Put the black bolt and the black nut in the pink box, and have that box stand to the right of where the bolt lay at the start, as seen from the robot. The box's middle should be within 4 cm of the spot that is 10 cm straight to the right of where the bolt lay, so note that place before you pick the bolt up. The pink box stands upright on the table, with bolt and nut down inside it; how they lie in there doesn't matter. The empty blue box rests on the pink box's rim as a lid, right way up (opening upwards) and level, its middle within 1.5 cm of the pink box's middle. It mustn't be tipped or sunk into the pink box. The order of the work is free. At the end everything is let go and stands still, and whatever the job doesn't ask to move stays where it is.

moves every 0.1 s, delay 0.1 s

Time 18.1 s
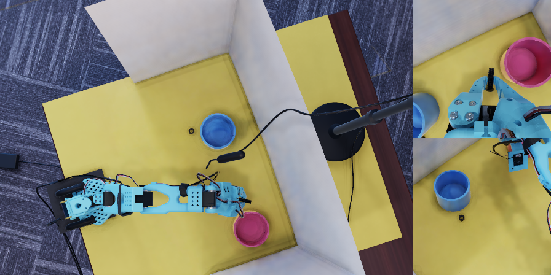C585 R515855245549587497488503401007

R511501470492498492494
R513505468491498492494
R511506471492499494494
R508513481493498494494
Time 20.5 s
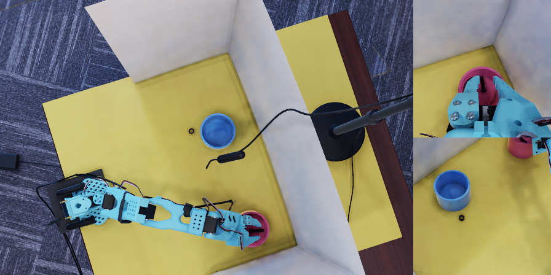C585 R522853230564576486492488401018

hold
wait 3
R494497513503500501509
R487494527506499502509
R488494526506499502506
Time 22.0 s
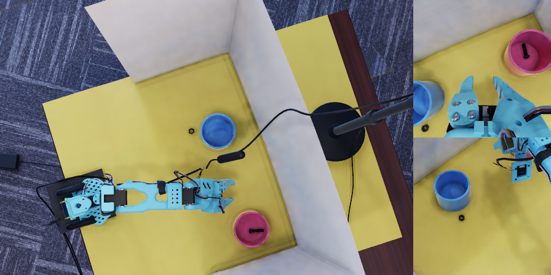C585 R505852255555584504492510401027

R487500523506500504500
R483501528508501506500
R479501533508500507500
R485501522506500505500
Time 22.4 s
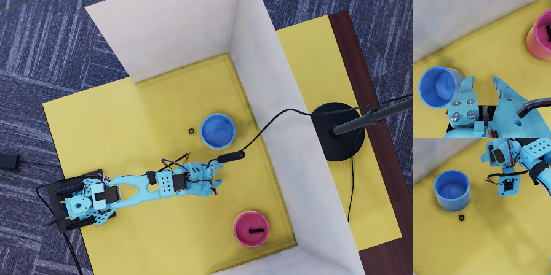C585 R499852265550586512490519402027

R486502522505500507500
R481505528506502511500
R480505532506502511500
R481507530504504514500
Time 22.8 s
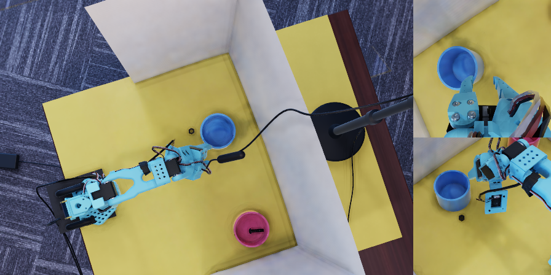C585 R492853275540590518485526404027

R482511528501506516500
R489508519500504510500
R492509513499504509500
R491512512497506511500
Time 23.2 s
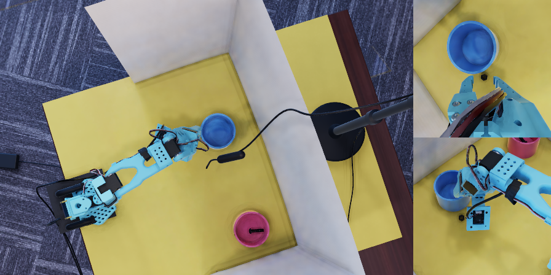C585 R487857283524596516473523406027

R491512513496505511500
R496506508498503506500
R498506504499502503500
R498509503498503504500
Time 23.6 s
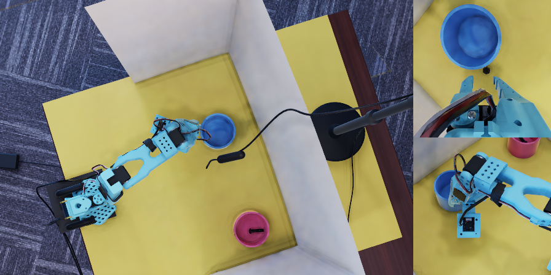C585 R485861286515598512467516407027

R498509504498503504500
R498507504498503504500
R498507503498502504500
R498507503498502503500
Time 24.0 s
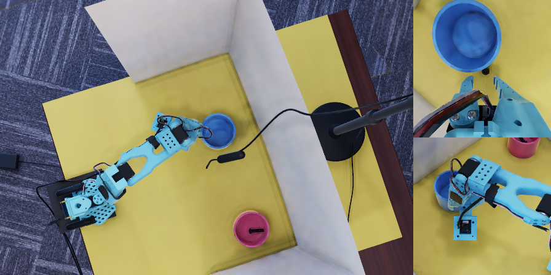C585 R485864286510599508463511408027

R497507503498503503500
R498505503499502502500
R499502503
hold
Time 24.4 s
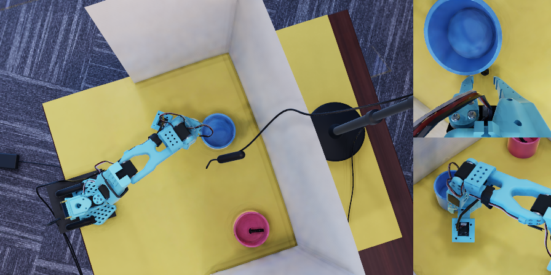C585 R484866287507600506461509408027

R500499502
R500499502
R499500502
hold
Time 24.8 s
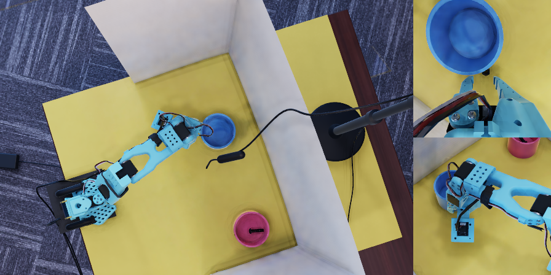C585 R484866287507600507461509408027

hold
hold
hold
R499510500
R499519500
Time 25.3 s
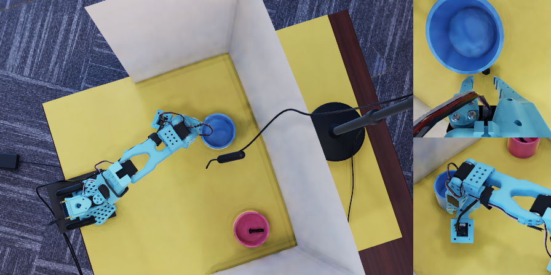C585 R484867287507599507461509409027

R499519499
R499514499
R500508499
R500507500
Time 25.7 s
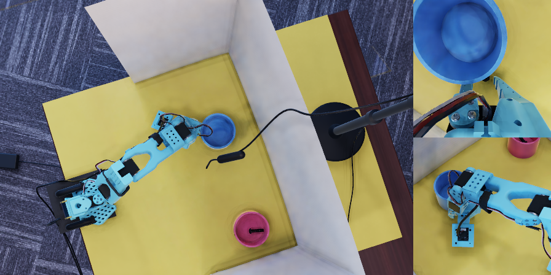C585 R484872287506600507461509409027

R500504500500499500474
R500503499500500500474
R500503500500500500484
R500503500500500500489
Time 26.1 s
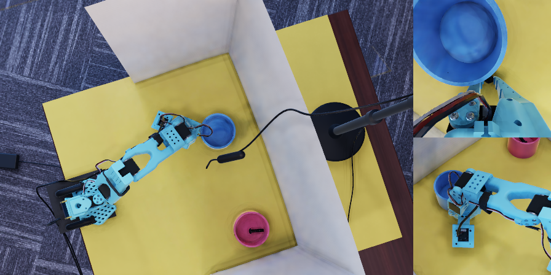C585 R484873287506600507461509409012

R500503499500500500489
R500503499500500500489
R500495500
R501488500
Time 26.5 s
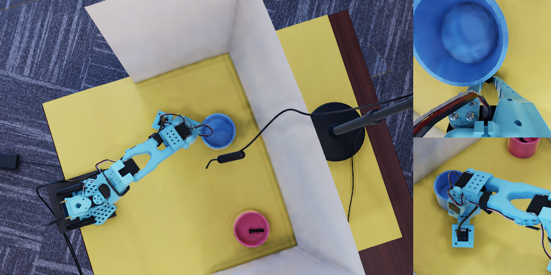C585 R484873287507599507461509409012

R501467500
R502448500
R503462502502500497490
R503486502502500497490
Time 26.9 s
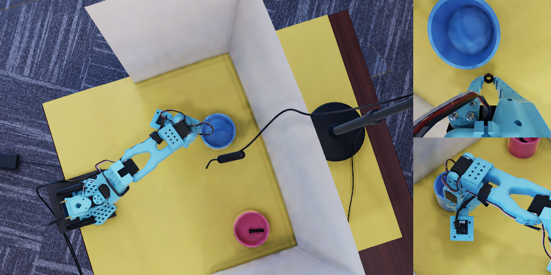C585 R484860287507600506460508409012

R500496500
R500496500
R500496499
R500496500
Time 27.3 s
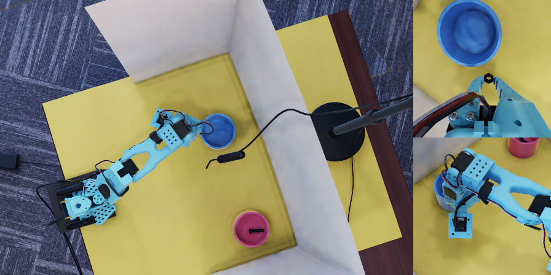C585 R484860287506600505460507409012

R500498500
hold
hold
hold
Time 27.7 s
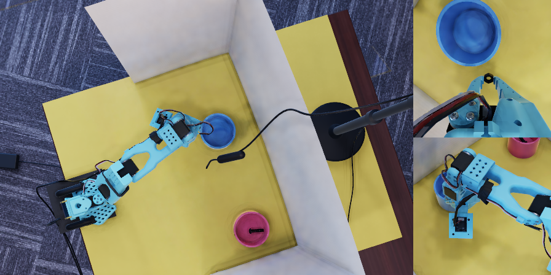C585 R484860287506600505460507409012

R507493490501500497490
R513488480502500494490
R518490473502500493490
R519496469500499494490
R519497471499499494490
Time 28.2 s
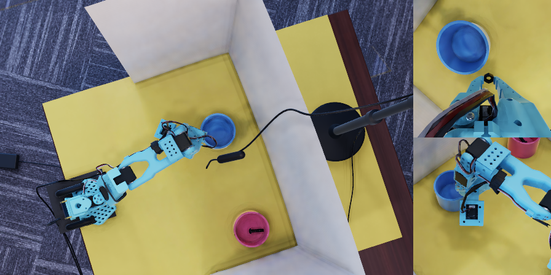C585 R489856278514599507464512408012

R519499472499500494490
R520501471498500494490
R520500470498499494490
R521501470497499494490
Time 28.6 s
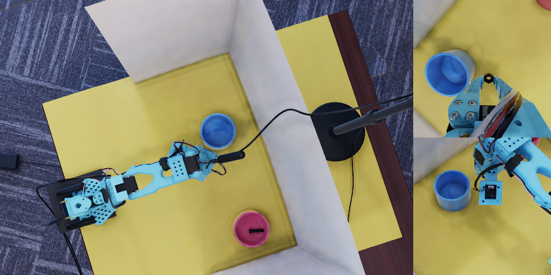C585 R497855266522597505466513407012

R522501469497499493490
R520501471496499494490
R520501471496499493490
R521502469495499491490
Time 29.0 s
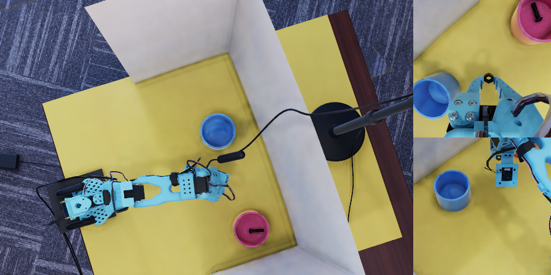C585 R505855255531595501470511405012

R519502471496500491490
R519502471495499490490
R520502469493498488490
R516502475495499491490
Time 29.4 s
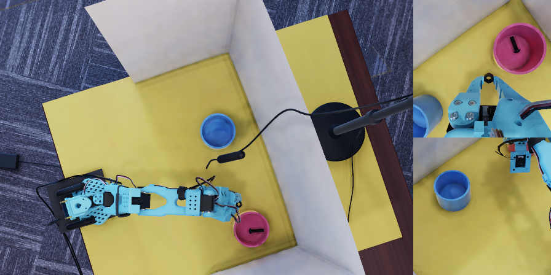C585 R512855244543590496473509404012

R515505476494499491490
R519506471491498488490
R512507476493499493490
R508515484494498495490
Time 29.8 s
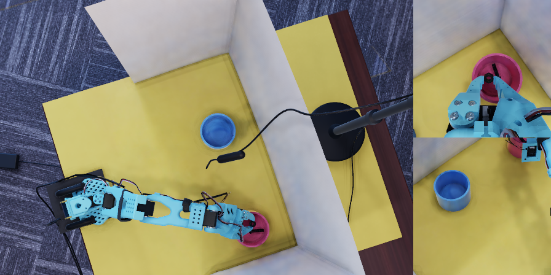C585 R519857233556582489476503403012

R509519487493496492490
R502525491497498502490
R499524497501500510490
R500513500501500507514
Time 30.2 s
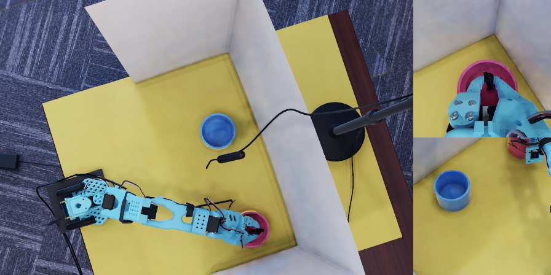C585 R522863230560579487480499402012

R500504499500500501508
R499502499500500501506
R499502499
hold
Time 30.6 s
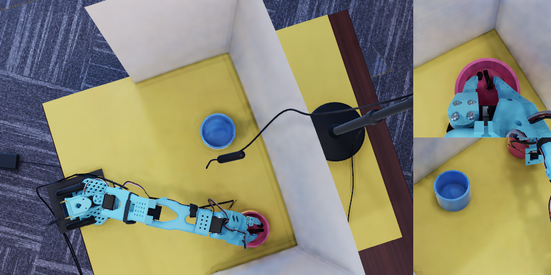C585 R522864230557581487480499402020

R499502500
R500492499500500499500
R501481498499500497500
R501471498498500493500
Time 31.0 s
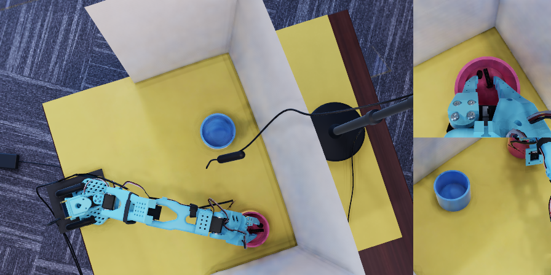C585 R521864230556582487480499402020

R501464498498500490500
R499479498499500494500
R499497499
R499501499
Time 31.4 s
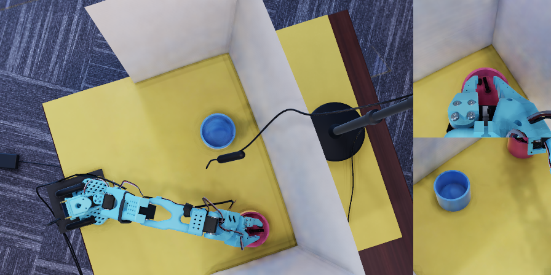C585 R522853230564576486480499402020

hold
hold
R496500513500496499507
R491501528501493499507
R492500527501493499505
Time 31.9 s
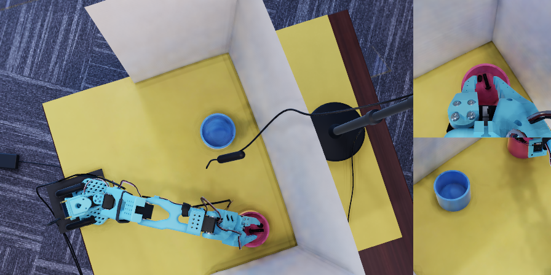C585 R520854233564576488483499402026

R491500528503494499500
R488500531504494499500
R486500533505494499500
R486500532504493499500
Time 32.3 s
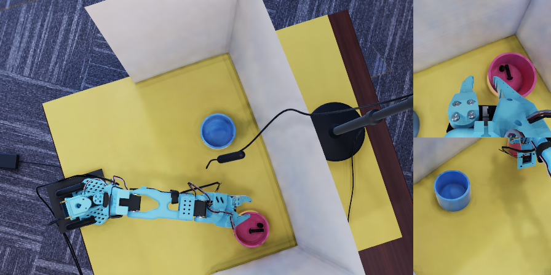C585 R516854244565576496491502400026

R486500534503490500500
R486500534502490500500
R486499533502489499500
R486499534502488499500
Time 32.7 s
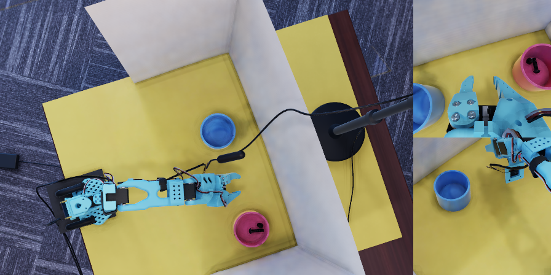C585 R510854257565576507505505400026

R487500531502489499500
R486500532502488499500
R485500534502487499500
R487499530502489499500
